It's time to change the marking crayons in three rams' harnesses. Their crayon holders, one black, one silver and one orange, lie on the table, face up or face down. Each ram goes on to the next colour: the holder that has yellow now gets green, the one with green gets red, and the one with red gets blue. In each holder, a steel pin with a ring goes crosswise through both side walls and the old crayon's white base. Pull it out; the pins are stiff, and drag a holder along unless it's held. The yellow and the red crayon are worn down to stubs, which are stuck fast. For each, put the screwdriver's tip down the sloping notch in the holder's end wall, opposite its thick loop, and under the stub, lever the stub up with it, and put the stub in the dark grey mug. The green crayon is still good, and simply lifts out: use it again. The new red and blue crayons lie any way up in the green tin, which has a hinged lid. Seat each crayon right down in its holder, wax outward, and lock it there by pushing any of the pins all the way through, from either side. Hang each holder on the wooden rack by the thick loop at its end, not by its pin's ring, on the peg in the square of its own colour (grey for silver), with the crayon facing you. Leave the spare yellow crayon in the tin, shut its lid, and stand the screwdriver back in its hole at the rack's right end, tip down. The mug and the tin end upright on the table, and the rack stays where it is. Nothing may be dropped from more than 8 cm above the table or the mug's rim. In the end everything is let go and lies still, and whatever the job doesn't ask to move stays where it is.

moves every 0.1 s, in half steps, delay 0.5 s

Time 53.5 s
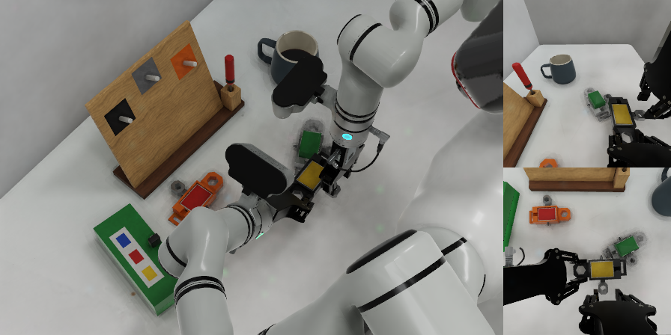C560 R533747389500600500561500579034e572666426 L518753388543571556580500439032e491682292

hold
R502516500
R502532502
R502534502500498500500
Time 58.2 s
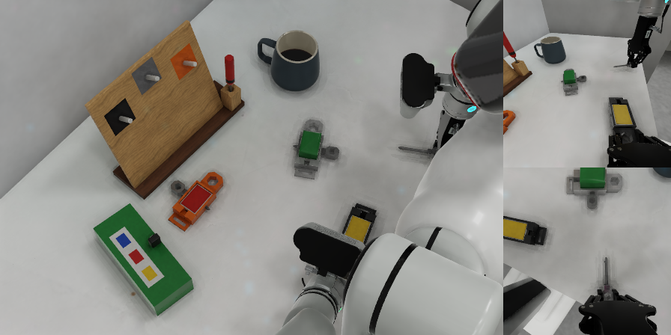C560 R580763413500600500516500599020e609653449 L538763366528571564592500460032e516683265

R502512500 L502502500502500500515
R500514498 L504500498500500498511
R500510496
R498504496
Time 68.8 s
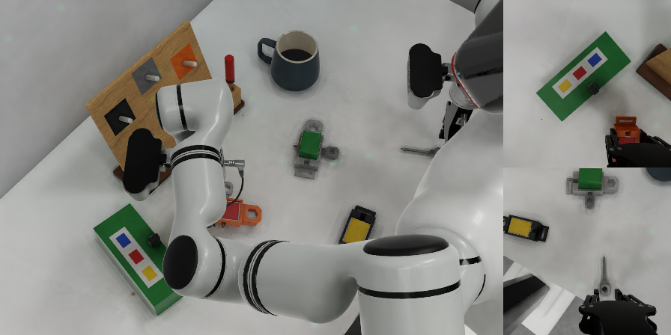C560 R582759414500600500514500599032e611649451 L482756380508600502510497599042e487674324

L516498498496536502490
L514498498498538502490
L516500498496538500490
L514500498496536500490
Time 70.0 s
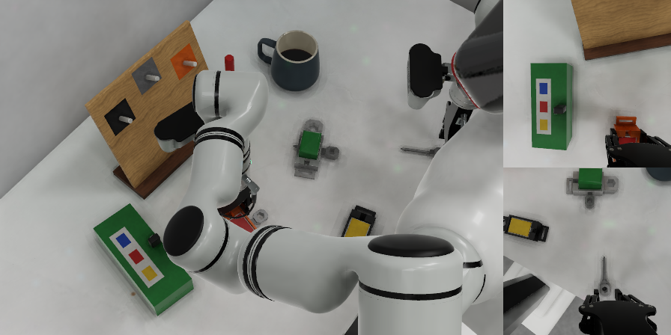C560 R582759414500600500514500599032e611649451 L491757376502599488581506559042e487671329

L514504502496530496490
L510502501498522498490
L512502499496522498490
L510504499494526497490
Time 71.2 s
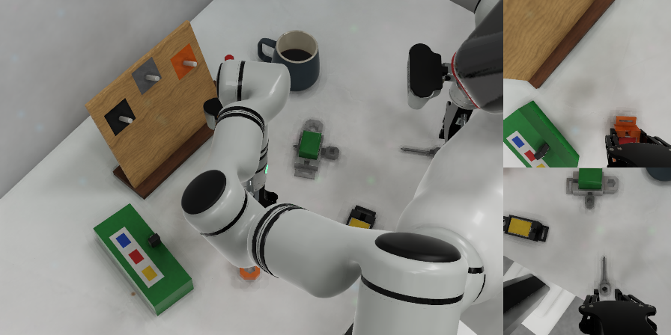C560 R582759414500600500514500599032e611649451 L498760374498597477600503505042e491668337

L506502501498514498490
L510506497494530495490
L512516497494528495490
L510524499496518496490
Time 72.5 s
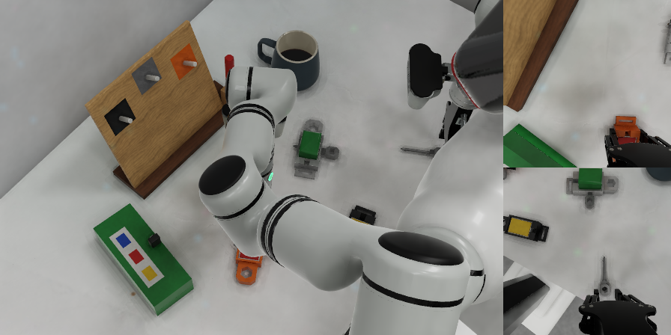C560 R582759414500600500514500599032e611649451 L499766374496597475599500486053e495668341

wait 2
L501476506
L503452510
L499456506508500499492
L494472495514500498492
L489482475525498495495e432502410
L488486466533498496500e429506377
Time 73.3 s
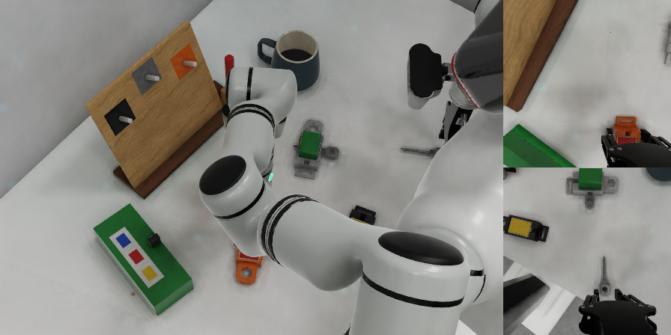C560 R582759414500600500514500599032e611649451 L499764374496597474599500486055e494668340

L485488458535496494500
L484492462537496494500
L485496458535496496500
L487500456535496496500
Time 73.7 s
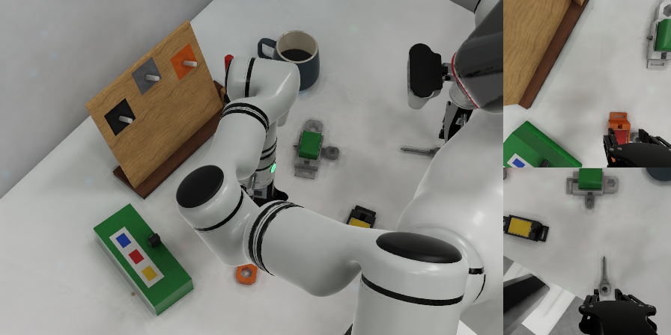C560 R582759414500600500514500599032e611649451 L501757375498599487599500484048e487667330

L487504456535498494500
L487506454535496494500
L489510454535494494500
L493514455533496494500
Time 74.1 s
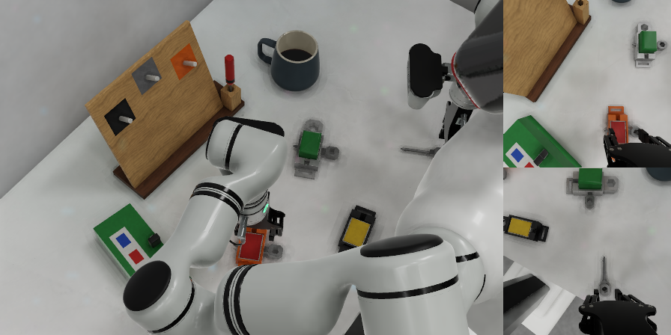C560 R582759414500600500514500599032e611649451 L499754369502599514599500484048e479669303

L493510469517496496500
L491510475517494496500
L496506483525498497500
L491514469519494494500
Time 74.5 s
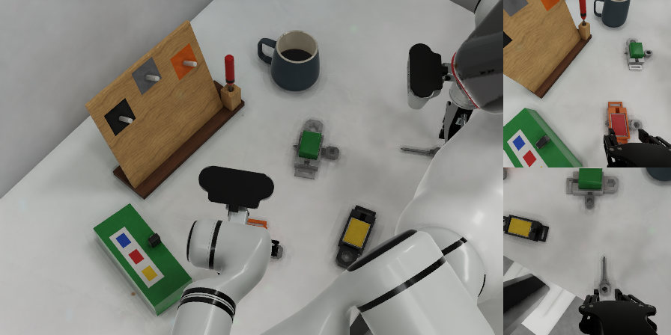C560 R582759414500600500514500599032e611649451 L498755362506591541599501483048e483668277

L489504487512496497500
L479500494510496499500
L493502495512498499500
L468498498514496502500e453472557
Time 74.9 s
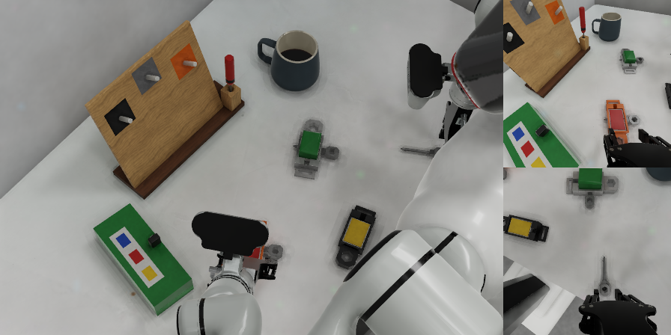C560 R582759414500600500514500599032e611649451 L498757357509583555599501484048e486663266

L485492508518504504500
L496500500516504502500
L500504496512500497500
hold
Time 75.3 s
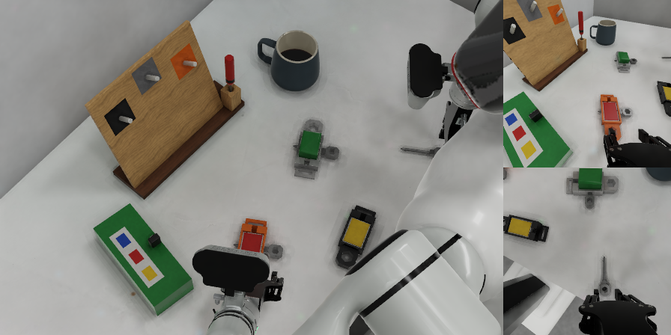C560 R582759414500600500514500599032e611649451 L498760353510578561599498487048e480657270

L502498504
hold
hold
hold
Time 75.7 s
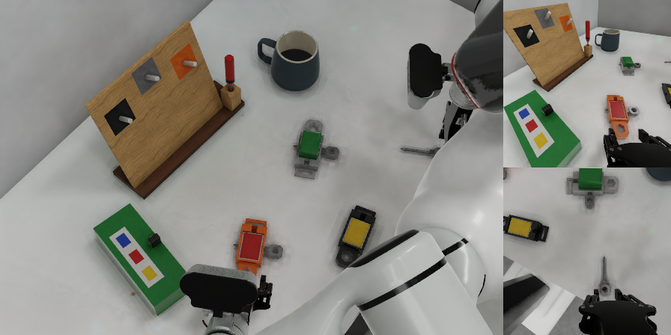C560 R582759414500600500514500599032e611649451 L496760352510571570599500486048e476655276

R473494487500508500500 L500512514
R447486472500516500500 L503526528500502500500
R457490475500510502500 L503518523
R463492476500510500500 L506512517
R451488472500516498500 L503516512
R438484465498514502500 L504516515
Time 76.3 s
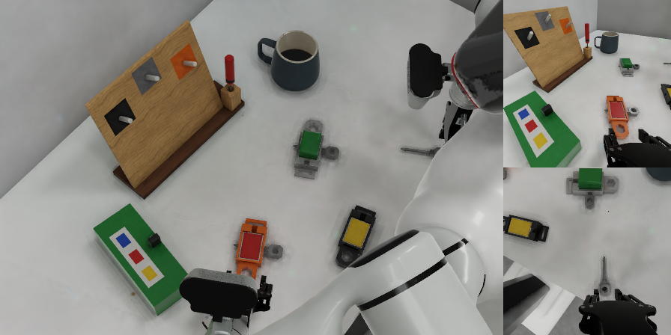C560 R580759414501600500517500599032e609649451 L496760353510571570599500486048e476657277

R444486465500516500500 L503508510
R440486465500518500500 L500502504
R442486465498514500500
R445486468498514500500 L498502500498502500472
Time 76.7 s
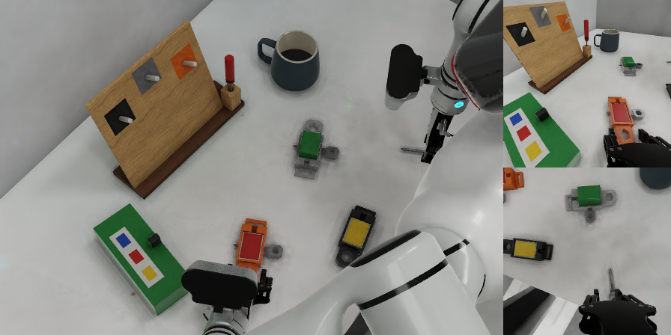C560 R570756409500600500528500596032e600653448 L497764358511570570599500484048e477660280

R442484465500518500500 L500502498498502500472
R444486465500516500500 L498500500500500502483e503502494
R444486463500514500500 L500500498500500500490
R442486465500516500500 L502500496500500500490
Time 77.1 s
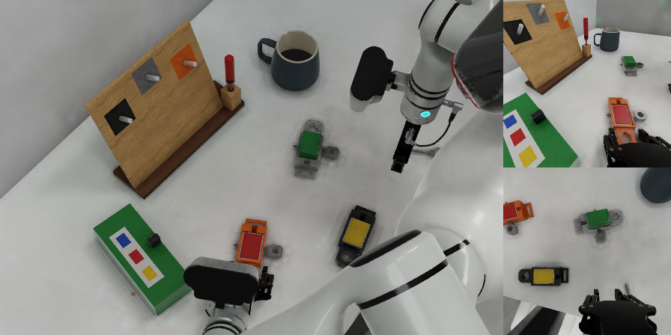C560 R558753402500600500539500592032e589656444 L497765359511570570599500484048e477662281

R446486466498514500500 L498500500500500502490
R449486468498516500500 L500478500
R448486466500518500500 L500454500
R468492476500508500500 L500460504500502500490
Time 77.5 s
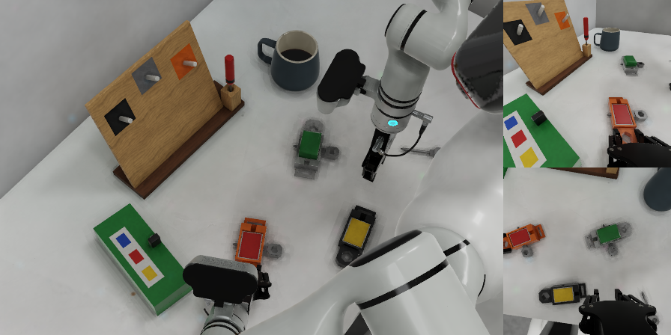C560 R546750397500600501551500586032e578657438 L497765359511571570599500484032e477661281

R491498489 L500478504
L521484531500514500490
L537486550498524500490
L527488545500520502490e488498537
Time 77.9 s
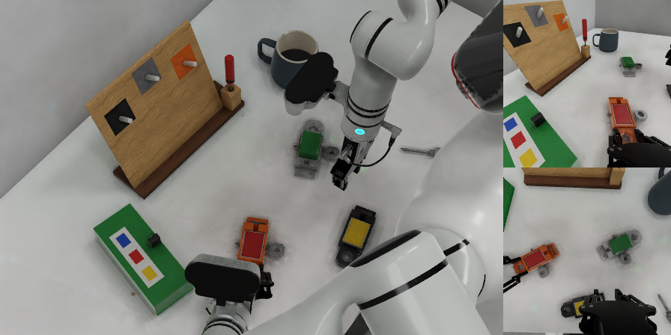C560 R534747391499600500562500579032e570657432 L498760359512571570599500484032e476659280

L531488546502520502490e489498541
L541492547500526502490
L540486559502526500490
L537484561504526500490
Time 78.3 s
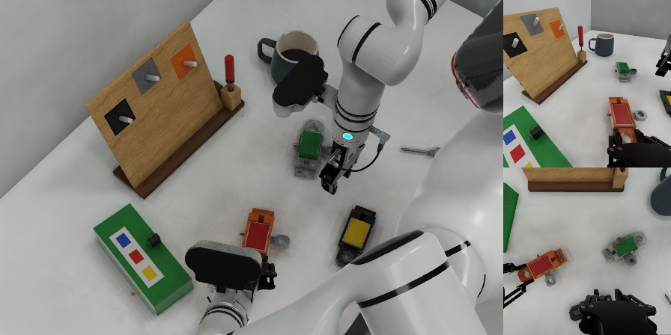C560 R533747389499600500562500578032e568657429 L501757364518572567597499475032e473655283

L540486555504526500490
L536486552504524500490e502492569
L528490539504518500490e505496547
L523492529504516502490
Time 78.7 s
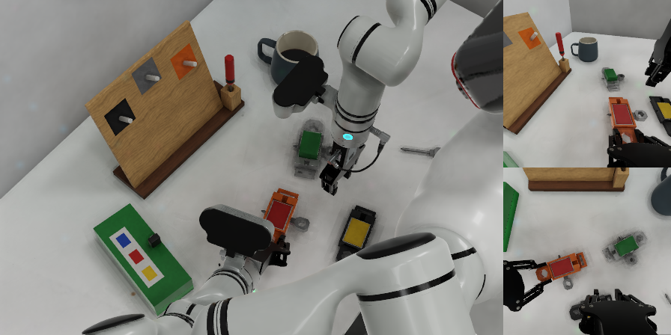C560 R533747389500600500562500579032e568657429 L508756372527573563592499461032e471654296

L522494523502512500490
L519492524502510500490
L516496518502508500490
L514496516502508498490
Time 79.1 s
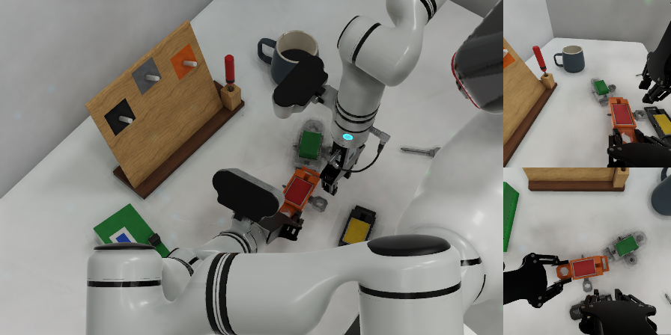C560 R533747389500600500562500579032e568657429 L514754381537572559585500448032e470651310

L513496512502506498490
L512494515502506500490
L511496513502506500490
L511496513502506500490
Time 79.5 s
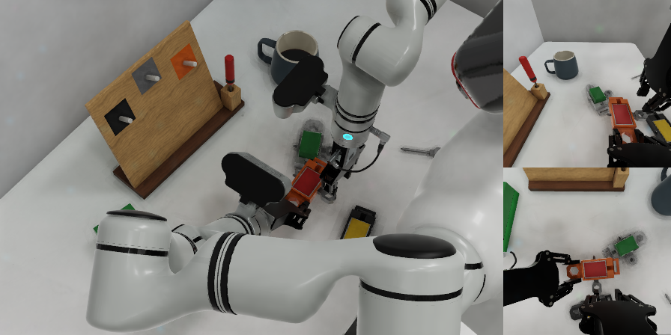C560 R533747389500600500562500579032e568657429 L517753385540572557582500442032e471650317

L509496507
L506496505
L504498502
L504498502
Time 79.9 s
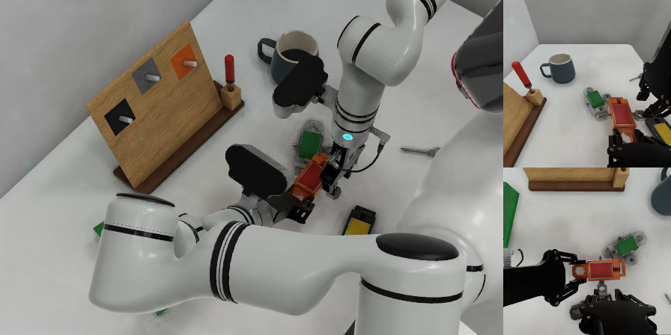C560 R533747389500600500562500579032e568657429 L518753387543571556580500439032e472650321

hold
hold
R500516500
R500534502
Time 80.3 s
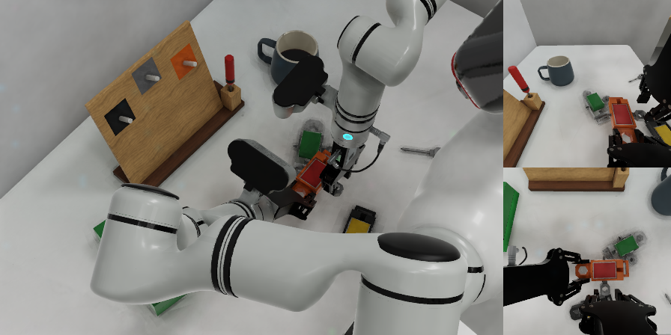C560 R533747389500600500562500579032e568658429 L519753388543571555579500438032e472649322

R502536502
R500528500500498500500
R500516500
R500506502
R500502502500500500476
R500502502500500500476
R500502500500500500486
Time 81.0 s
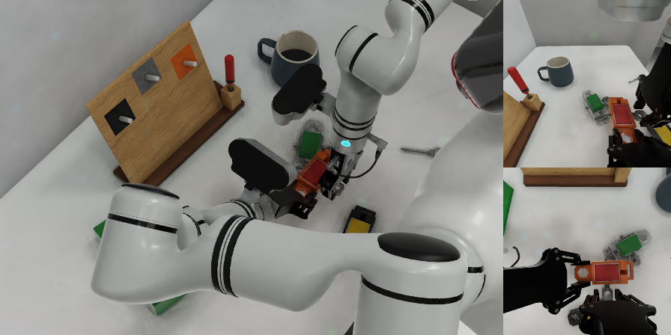C560 R533753389500600500561500579032e568660428 L519753389544571555579500438032e472650322

R500502500500500500489
R500500500500500500489
R500500500500500500489
hold
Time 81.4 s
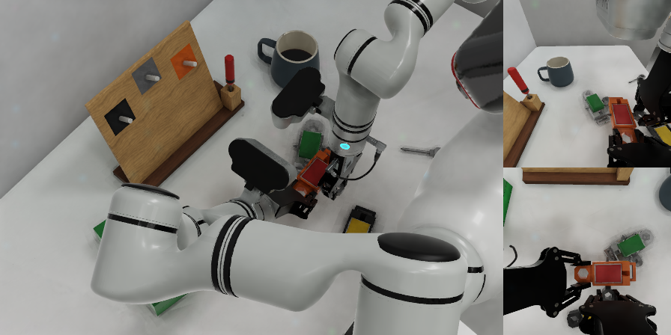C560 R533753389500600500561500579020e569660428 L519753388543571555579500438032e472650322

hold
R507500495
R513500489
R520500484
R522500480
R536500470 L494502501
R542500467
R551500461
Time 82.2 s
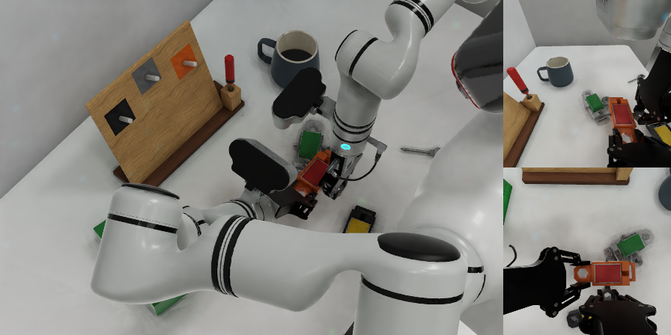C560 R533754389499600500561500579020e569661428 L520753388544571555578500438032e472650322

R551500461
R549496497492492497490 L502516480
R544494539485486494490 L504530464
R532496556491492495490 L506530464498502500490
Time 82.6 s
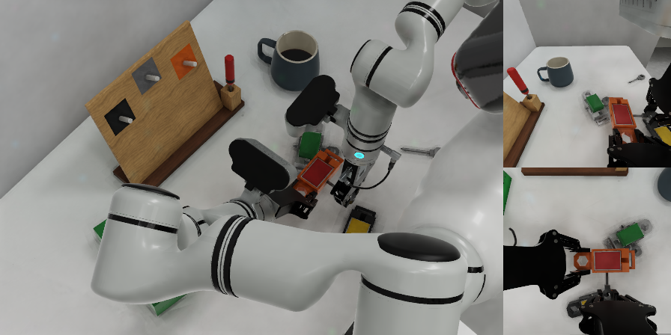C560 R540754384500600500562500579020e570662428 L519753389544571556579500438032e472650322

R530496552490492497490 L505522474
R536496552486488496490 L504518480
R543498565488490497490 L505522476
R528498541492496497490 L504516482
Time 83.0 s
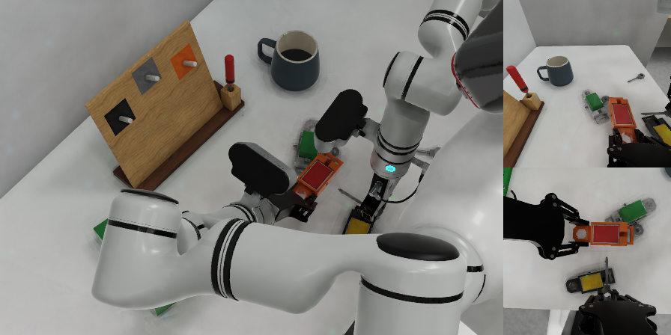C560 R549753381501600495557503582020e574664430 L519754387543571556579500438032e472651321

R528500541496496500490 L503516490
R533502550494488501490 L502518496
R545506564496488500490 L504522496
R529504542 L504514496
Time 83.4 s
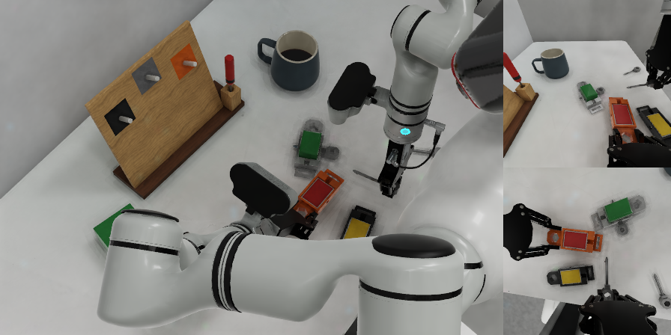C560 R558753393505599485547510587020e587658442 L520759381544571555578500438032e473655318

R529508542502494500490 L504510496
R535512550502486502490 L502510498
R547514562504488502490 L502512496
R530508540504494502490 L504508496
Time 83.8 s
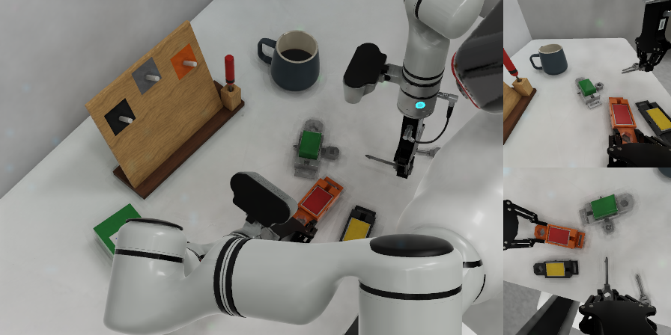C560 R564753402506598482540514591020e598654448 L520763380544571555578500438032e474658317

R530510540508492503490 L502504496
R533516548509486505490
R546520560511486505490
R528512539507492505490
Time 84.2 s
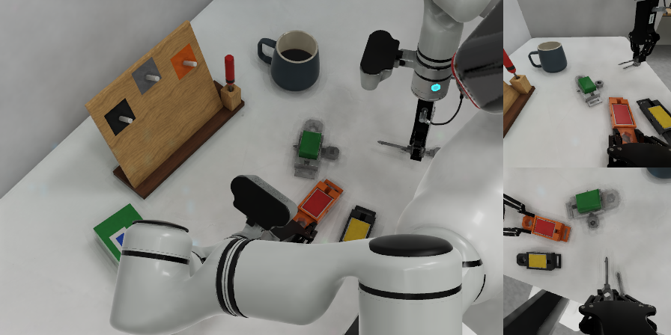C560 R571756411506598483532514594020e606650450 L520765380544571555578500438032e475660318

R524510533510494503490
R520512535510490503490
R526514533510492503490
R519512528508494503490e527502493
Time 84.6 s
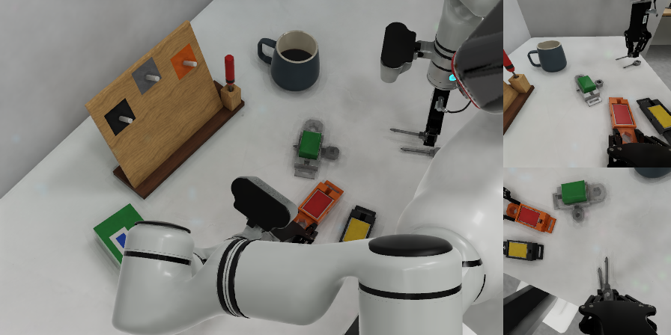C560 R577759420503599490524509597020e614648451 L520765380544571555578500438032e475660318

R518508520506494501490
R510508519506498503490
R506510515504498502490
R507510511
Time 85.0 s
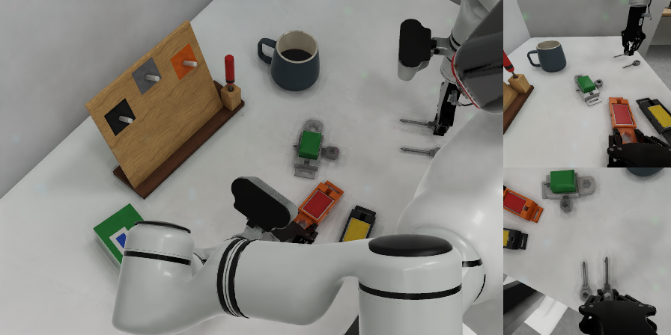C560 R582761427501600496518504598020e619647451 L520765380544571555578500438032e475660318

R505506507
R502506500
R502510500
R500512500
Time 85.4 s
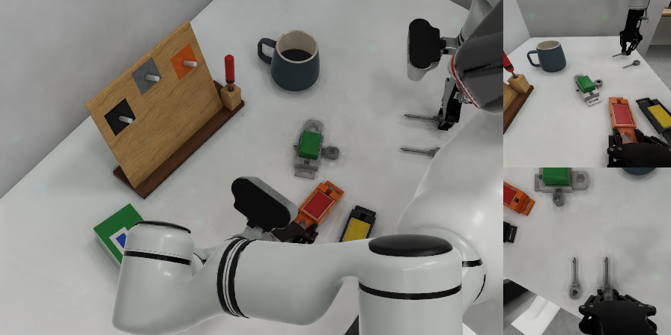C560 R584763430500600499515501599020e623647450 L520765380544571555578500438032e475660318

R502510500
R500506500502498500514
R502502500502498500514
R502500500500500500510
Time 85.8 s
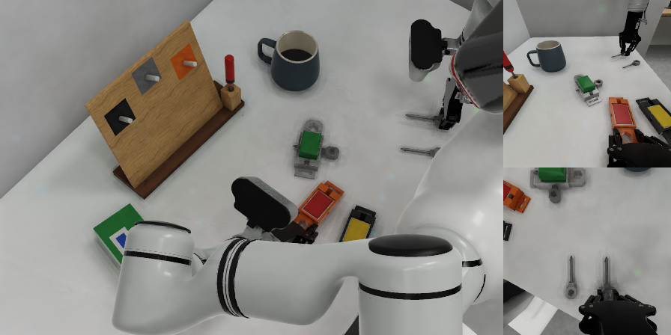C560 R585765431500600499515501599020e623648450 L520765380544571555578500438032e475660318

hold
hold
hold
hold
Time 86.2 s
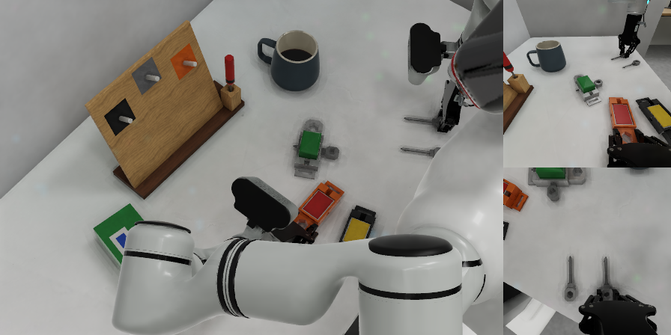C560 R585766431499600500514500599031e623649449 L520765380544571555578500438032e475660318

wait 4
R500498500
hold
R498474500
R496450500500498500500
R488458503504492498508
R481476504506488499508
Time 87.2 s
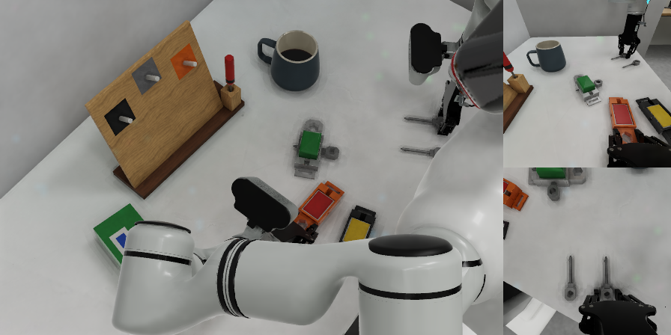C560 R585766431500600500515500599032e623648449 L520765380544571555578500438032e475660318

R464482502508476497505
R449484502511466495500
R442486497511462495500
R448486498511464493500
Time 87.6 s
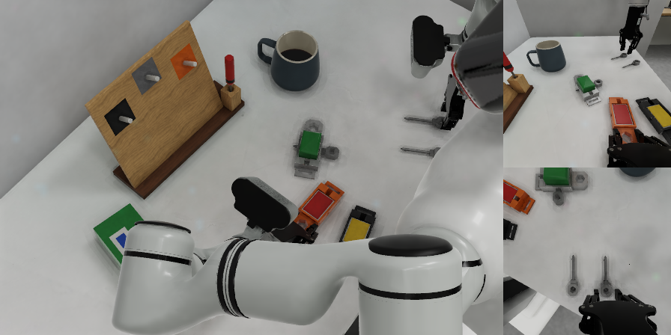C560 R585760431501600501513499599035e621646451 L520765380544571555578500438032e475660318

R448486498511464491500
R448486498511462491500
R448486498511462493500
R450486498509464493500
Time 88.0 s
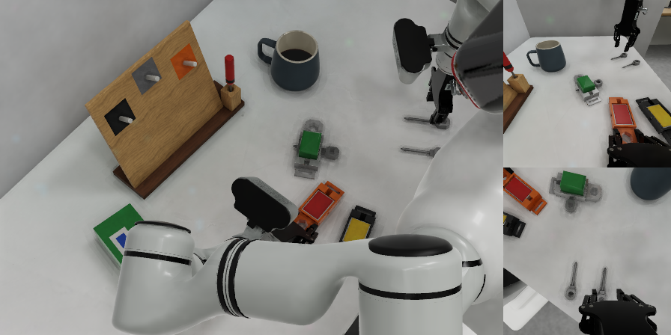C560 R576756432503600509491492599039e611645452 L520765380544571555578500438032e475660318

R452486499509464491500
R452486501509464491500
R450488498509462491500
R450488500509464491500
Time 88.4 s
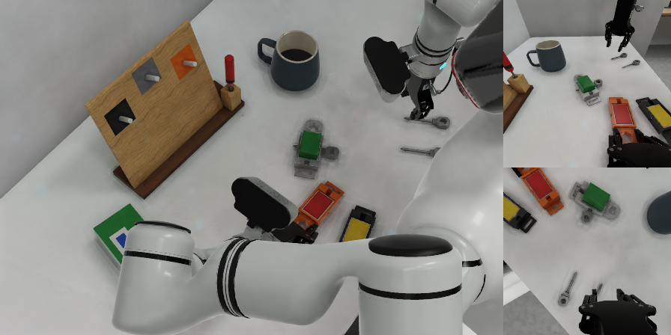C560 R565753433505598518464485592039e595646450 L520765380544571555578500438032e475660318

R452488499509464493500
R452486501509464493500
R454486499507462493500
R452486501507464493500
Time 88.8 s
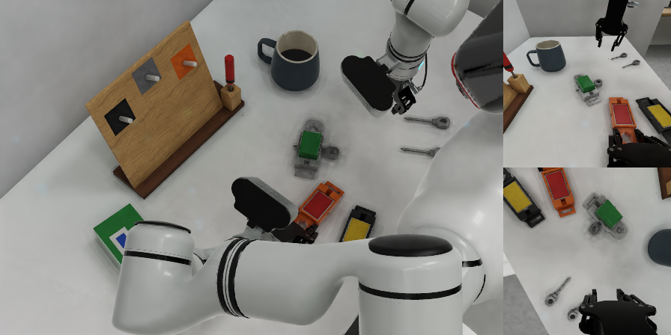C560 R555750433505596526440482578039e583644447 L520765380544571555578500438032e475660318

R454488501509464493500
R452488499509464495500
R454488499509462495500
R452486501509462495500
